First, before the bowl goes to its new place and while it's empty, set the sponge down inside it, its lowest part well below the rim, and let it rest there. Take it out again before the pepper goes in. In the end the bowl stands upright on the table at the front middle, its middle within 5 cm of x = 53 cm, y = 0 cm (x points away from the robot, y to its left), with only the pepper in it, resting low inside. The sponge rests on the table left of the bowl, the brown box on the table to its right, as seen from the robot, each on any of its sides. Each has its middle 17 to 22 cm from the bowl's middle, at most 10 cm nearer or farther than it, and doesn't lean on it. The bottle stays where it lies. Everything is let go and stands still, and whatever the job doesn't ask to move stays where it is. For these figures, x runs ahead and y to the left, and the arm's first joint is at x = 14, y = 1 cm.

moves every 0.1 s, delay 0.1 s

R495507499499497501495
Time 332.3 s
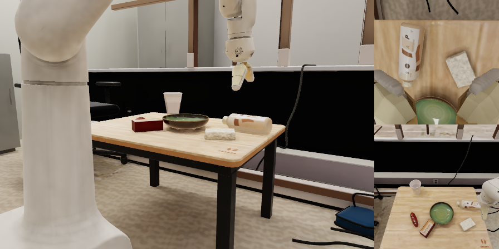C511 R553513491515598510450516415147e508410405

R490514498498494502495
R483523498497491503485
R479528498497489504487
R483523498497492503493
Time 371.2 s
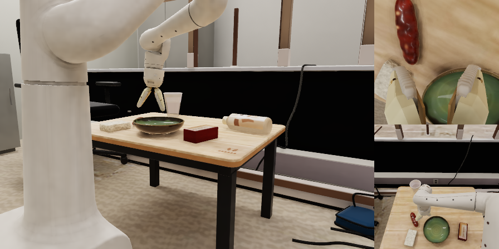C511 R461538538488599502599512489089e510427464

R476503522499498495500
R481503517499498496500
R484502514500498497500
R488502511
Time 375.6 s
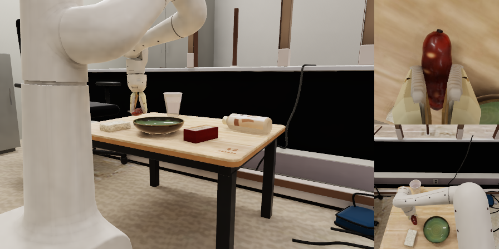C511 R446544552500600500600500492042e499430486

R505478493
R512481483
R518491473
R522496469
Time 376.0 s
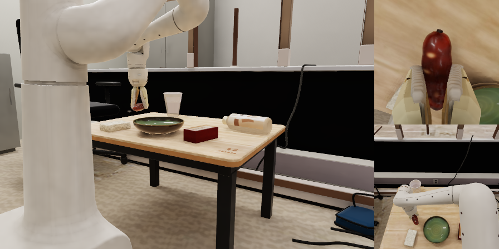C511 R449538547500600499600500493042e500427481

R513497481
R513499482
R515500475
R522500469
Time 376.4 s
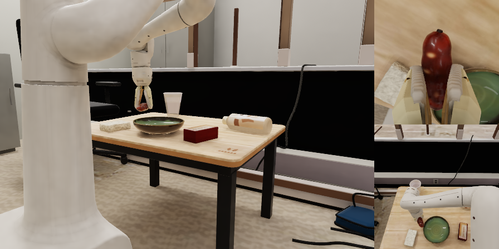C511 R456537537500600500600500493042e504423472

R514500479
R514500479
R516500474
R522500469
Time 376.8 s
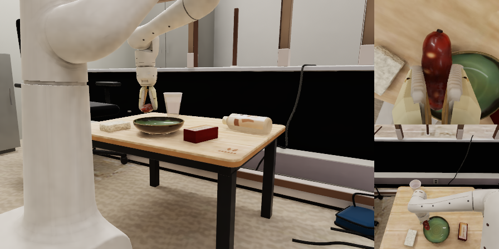C511 R463537526500600500600500493042e507420460

R514500479
R514503479
R515507474
R519508471
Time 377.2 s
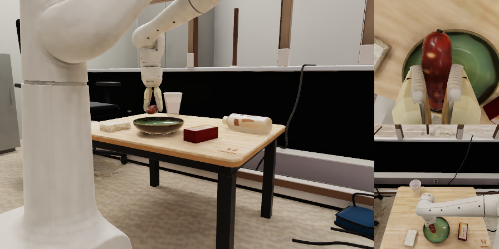C511 R470538516500600500600500493042e509418450

R513505481
R507511490
R503517495
R503519494
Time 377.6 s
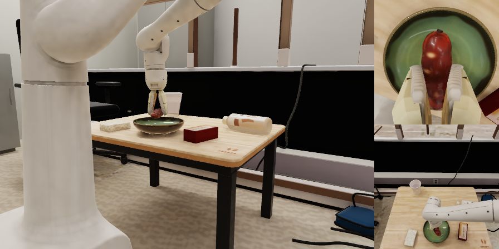C511 R473541511500600500600500492042e511417444

R503516495
R502514496
R502511496
R501509497
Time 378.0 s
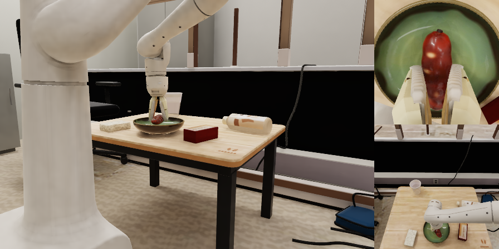C511 R474546510500600500600500492042e512420446

R500508499
R500508499
R500507499
R500507499
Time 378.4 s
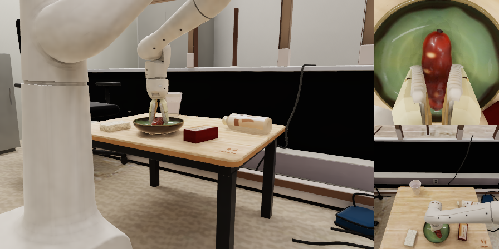C511 R474548510500600500600500492042e513421447

R500507499
R500506499500500500522
R500504499500500500522
R499502499500499500518
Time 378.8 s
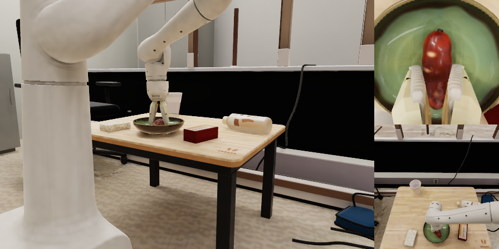C511 R474550510500600500600500492060e513422447

R500502499
hold
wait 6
R500491500
R500481500
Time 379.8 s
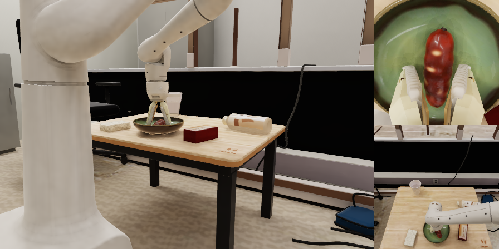C511 R474550509500600500600500493062e513422447

R501466500
R502457500
R506454495501501500514
R510453489501501500514
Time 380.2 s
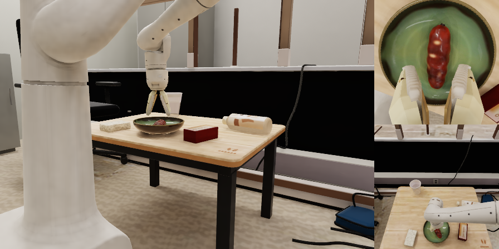C511 R474535508499600499600501494069e509413438

R515457484501502499521
R517462481501502499514
R514472484500501499508
R510479488
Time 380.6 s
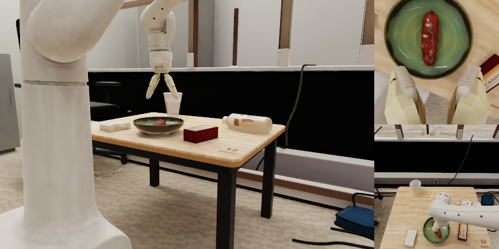C511 R479522501500600499600500493089e504406425

R504488495
R502494499
R500498500
hold
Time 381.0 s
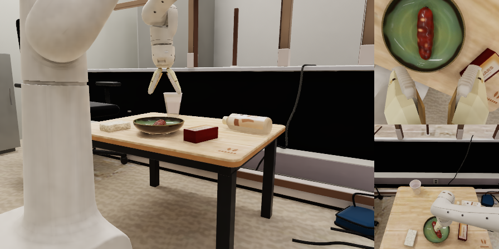C511 R481519499500600499600500493090e501403421

R500498500
hold
hold
hold
hold
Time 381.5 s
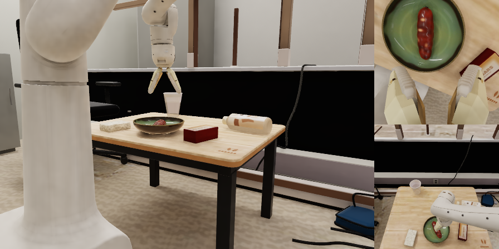C511 R481518499500600499600500493090e501403420

hold
hold
hold
hold
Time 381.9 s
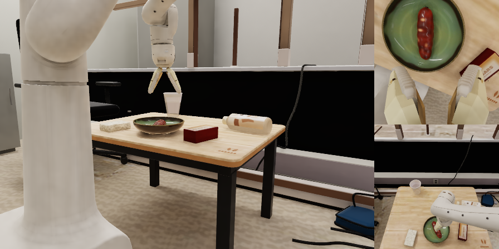C511 R481518499500600499600500493090e501403420

hold
hold
hold
hold
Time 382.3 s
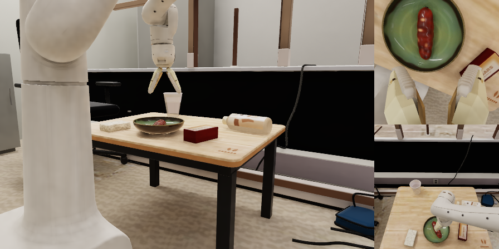C511 R481518499500600499600500493090e501403420

hold
hold
hold
hold
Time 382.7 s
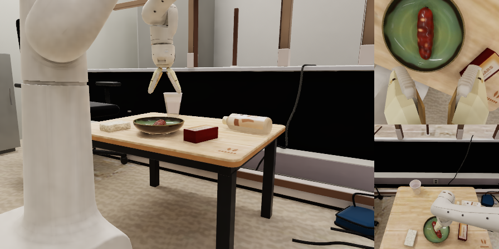C511 R481518499500600499600500493090e501403420

done
